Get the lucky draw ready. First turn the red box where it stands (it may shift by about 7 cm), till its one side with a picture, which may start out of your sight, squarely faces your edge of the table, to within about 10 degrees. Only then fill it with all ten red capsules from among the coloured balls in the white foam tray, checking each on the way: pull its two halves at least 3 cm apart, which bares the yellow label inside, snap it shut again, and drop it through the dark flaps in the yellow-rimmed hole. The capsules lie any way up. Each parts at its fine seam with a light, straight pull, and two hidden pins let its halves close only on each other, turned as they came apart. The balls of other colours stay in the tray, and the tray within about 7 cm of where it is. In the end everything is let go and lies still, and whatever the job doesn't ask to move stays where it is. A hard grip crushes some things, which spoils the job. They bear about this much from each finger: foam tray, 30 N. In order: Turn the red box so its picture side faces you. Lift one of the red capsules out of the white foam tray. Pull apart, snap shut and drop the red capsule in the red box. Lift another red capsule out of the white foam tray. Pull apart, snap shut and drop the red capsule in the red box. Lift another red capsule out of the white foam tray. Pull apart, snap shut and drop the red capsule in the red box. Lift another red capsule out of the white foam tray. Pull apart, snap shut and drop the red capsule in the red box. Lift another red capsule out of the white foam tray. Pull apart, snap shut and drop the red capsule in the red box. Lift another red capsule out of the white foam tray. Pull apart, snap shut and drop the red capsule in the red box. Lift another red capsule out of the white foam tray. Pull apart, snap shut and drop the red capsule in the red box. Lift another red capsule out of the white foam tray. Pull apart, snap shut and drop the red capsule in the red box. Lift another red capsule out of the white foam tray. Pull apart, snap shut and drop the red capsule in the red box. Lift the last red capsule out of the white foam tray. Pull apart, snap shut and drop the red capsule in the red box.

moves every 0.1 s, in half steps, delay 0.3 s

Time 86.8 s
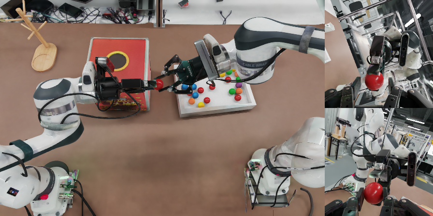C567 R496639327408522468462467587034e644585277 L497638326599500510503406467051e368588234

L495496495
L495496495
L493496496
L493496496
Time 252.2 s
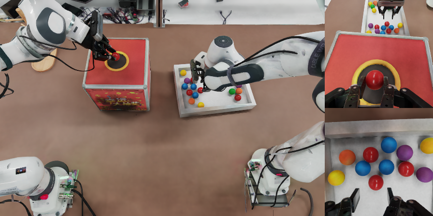C567 R559735379500600500490500600050e612592306 L448677385557582505510499400033e379587272

R499552504 L498498499500500500512
R498560507
R496562507
R494552508
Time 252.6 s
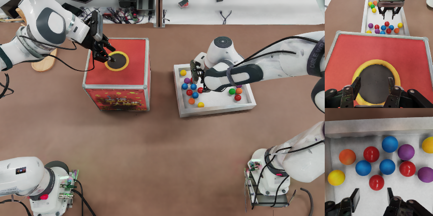C567 R559737379500600499490501600050e611593307 L448677385557582505510500400051e379587272

R492540508
R492524508
R492514508
R491506506
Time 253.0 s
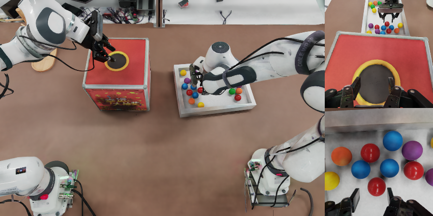C567 R560744378501600499490501600050e608595311 L448677385557582505510500400052e379587272

R491504506
R493506506
R493506504
R495506503
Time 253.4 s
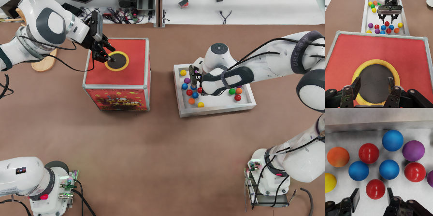C567 R560746379502600499490501600050e607596312 L448677385557582505510500400052e379587272

R496506501
R498504499
hold
hold
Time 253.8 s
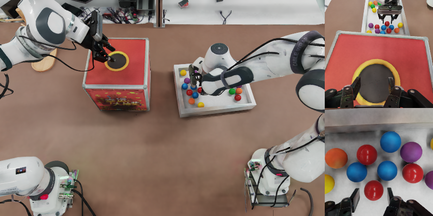C567 R559746380501600500491500600050e606597313 L448677385557582505510500400052e379587272

hold
hold
R500498498500498500460
R500498498500500500460
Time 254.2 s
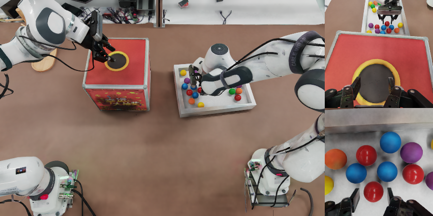C567 R559747380500600500491500600050e606597313 L448677385557582505510500400052e379587272

R500498498500500500460
R500498500500500500466 L502498500
R502498500500500500466
R502498500500500500466
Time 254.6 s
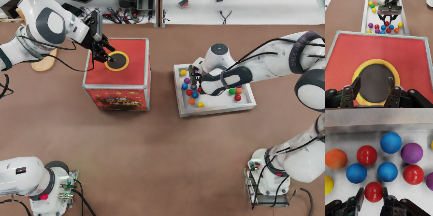C567 R559747380500600500490500599035e606597313 L448677385557582505510500400052e379587272

R502482500 L502486501
R502468500 L502472501
R500430498 L502442500
R499392494500500502490 L504416499
R484360477499500511490 L510410483501498496500
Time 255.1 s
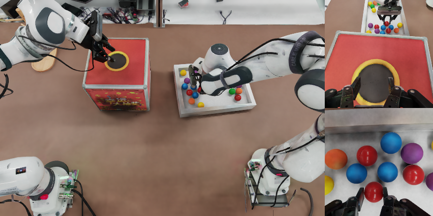C567 R559747380500600500490500599035e606596312 L448676384557582505510499400052e379586271

R472342462497500519490 L514414466502498493500
R453338438496500532490 L524434440501498489500
R441344416494500541490 L533452419502498485500
R434352401495498547490 L537468404502498483500
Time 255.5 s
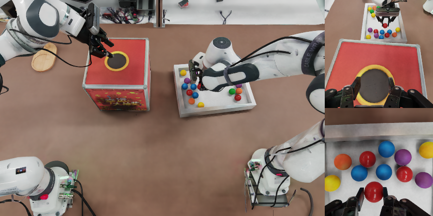C567 R556735380496600500490499600035e611593307 L449666383558581505509499400052e379586267

R432356396494498549490 L539476393504498483500
R432358396494498549490 L538476389506500482500
R433358397494498549490 L536476390508500482500
R431358400495498547490 L533474395508500482500
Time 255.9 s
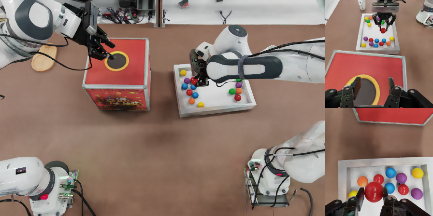C567 R543712372474596498491500600035e622587293 L454657372564577505510498401052e382586255

R430360402495498545490 L532476399506500482500
R430360402496498540490 L528478408506500482500
R430362404496498534490 L526480417506500482500
R428362405498498532490 L524480424506500484500
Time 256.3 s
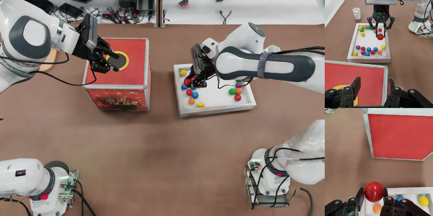C567 R529691360449586495491500600035e633585281 L460654356570571506510498401052e383588239

R426362405497500528490 L525482428504500484500
R423360410495502528490 L525480430504500484500
R419356415495504528490 L525480430504500484500
R421360423494504526490 L528484431504500484500
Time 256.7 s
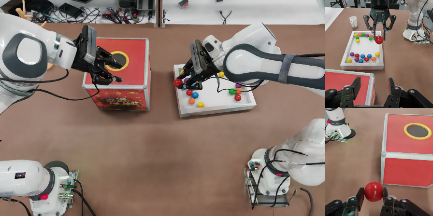C567 R516671346434574493489499599035e642585274 L465651343575566507510499401052e382591226

R422368427494504524490 L533488434502498485500
R439394445495506520490 L554510451503498489500
R455420460495506514490 L574530467502498491500e486498502
R476452477496506507490 L601560491503496495500e503476543
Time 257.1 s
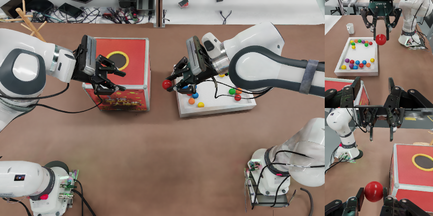C567 R505653335424565492488498599035e646586270 L468649335578562507509499400052e380595217

R489472490495506503490 L621580506
R497482497496506501490 L632592518
R500486498496506501490 L639596527
R500488498496506501490 L621574529
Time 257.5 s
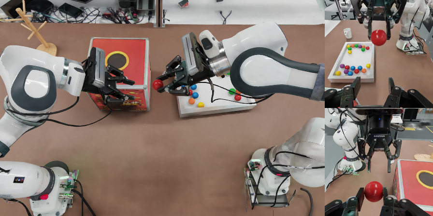C567 R497640327419558491488498599035e647586269 L478652327581558509510500401052e379597214

R500488498496504501490 L603552532495502495500
R499488496 L569526534497502495500
R501490496 L545510532499500494500
R501494498 L529500526500500494500
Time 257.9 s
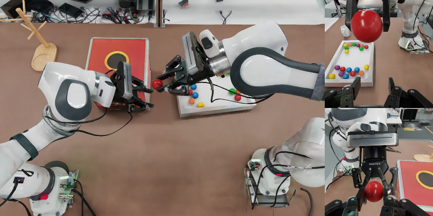C567 R497639327419557492489499599035e647586269 L494665326580559509510501401052e383592224

L523498517
L520498514
R502504501 L519498512
R503504503 L518500512
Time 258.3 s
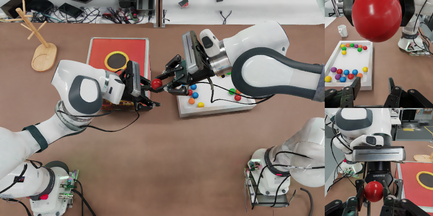C567 R496638327418557492490500599035e648586268 L499668329581559507509499400052e385589233

R502504501 L513502511
R502504501 L506502509
R502504501 L503502505
R502504501
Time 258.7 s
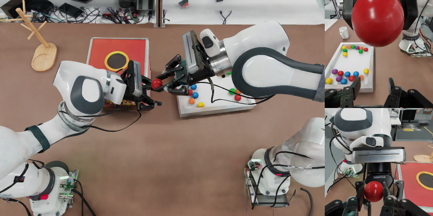C567 R496637327418557492490500599035e648586268 L501667329581557508510501400052e385589234

R502504501
R502504501 L497498497
R502504500 L497498497
R502504500 L497498497
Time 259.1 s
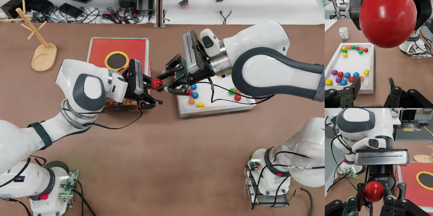C567 R496637327418557492490500599035e648586268 L502668331582557508510500400052e386588237

R502504500 L497498497
L497498497
L497498497
L497498497
L497498497
L497498497
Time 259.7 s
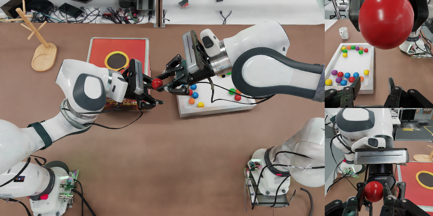C567 R497638327418557492490500600035e647586268 L502668331582557508510500400052e386588237

R500500500491510498490 L492492492495496497500
R500498500483522498490 L486484485490492494500
R500498498460546496490 L470470472478484487500
R500496498443568494490 L457456459466478480500
R502496500432580493490 L443444446456474474500
R506496500449564494490 L451456453468480481500
R509494504449566494490 L445452448466478480500
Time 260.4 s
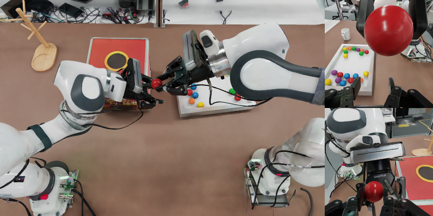C567 R496638327418558495503513599035e647587266 L501666330584554509514494401052e385589234

R510494506462550495490 L461468458474486486500
R508492508453560495490 L459460459466482480500
R506492507464548497490 L469472469473488484500
R505490505453558495490 L464464466466484480500
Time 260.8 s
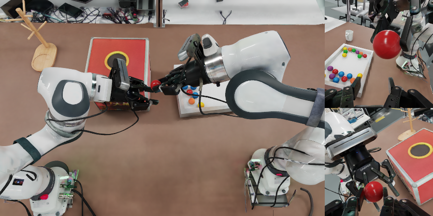C567 R496639326421561504536540584035e645588260 L495658325588546511524477406052e380592224

R502486501464546497490 L472474470473490484500
R500482502450560496490 L471462476466484480500
R498478500441570496490 L470452481461480475500
R497476503450560496490 L475462484466484480500
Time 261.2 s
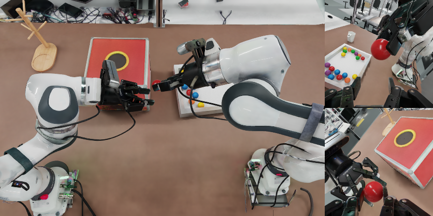C567 R496640327425565510555553564035e643589255 L492654323590541514529465411052e376595217

R497474503445568495490 L474458486464482478500
R497474503435578496490 L473452490458478473500
R495472503426588494490e453506485 L479446497453474471500
R493470504424590493490e450502496 L482448501453472471500
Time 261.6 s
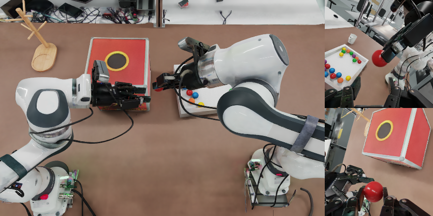C567 R497641326432572515573564523035e637591248 L489647322593533517533447422052e372597212

R491468504434580494490 L500460506458474473500
R489468505443570496490 L513474511461478477500
R487472505461548500490 L528490513471486485500
R486474503474530503490 L541502516479492491500
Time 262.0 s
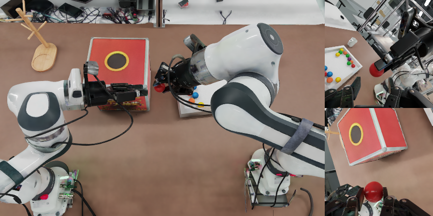C567 R498641326443581513574558465035e631592244 L487639323594523524533428439052e369600209

R484474504486516503490 L550510518485496498500
R484474502493508504490 L554516525487498499500
R482474501495502503490 L547516529490498501500
R484474500 L539516531492498502500
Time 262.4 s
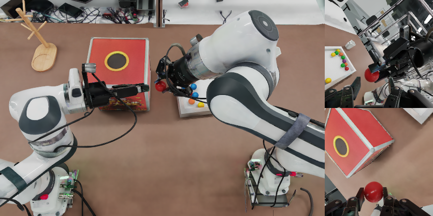C567 R499641327448585511563546437035e626593244 L490635323594518529530419450052e369600209

R482474501 L528514528
R484478502 L519512524
R488486503 L514510521
R495494503 L511510518
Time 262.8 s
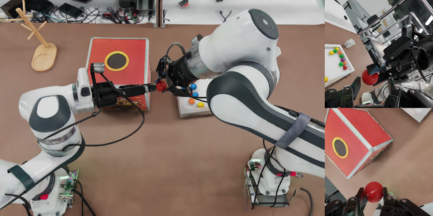C567 R498640326448585511561545435035e626593244 L495636324594518529531417453052e372598212

L511510518
L511510518
L510508516
R503500497 L509506512
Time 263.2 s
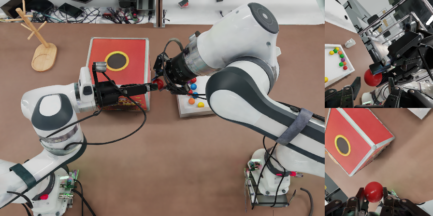C567 R496638327447584510561545435035e625592246 L496637324594519529531417453052e372597213

R503500497 L506504509
R503500497
R503500497
R503500497 L497498495
